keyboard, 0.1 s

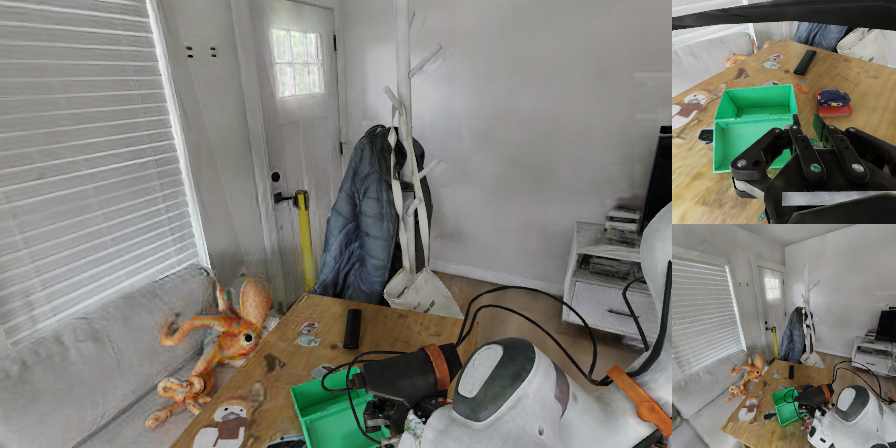R 54 516 490, -28 49 83, 95 5 30, 26. Camera 597, -2 36 93, 100 6 0

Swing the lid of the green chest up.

-
